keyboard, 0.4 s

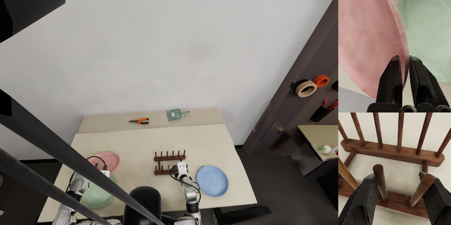R 70 952 471, -26 46 85, 96 1 28, 43. L -370 891 381, -2 93 36, 1 36 -93, 6. Camera 1020, 2 71 70, 100 -2 0

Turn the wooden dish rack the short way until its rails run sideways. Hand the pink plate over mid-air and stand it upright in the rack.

R> a2 f1 w1 q1 x14 L> x6
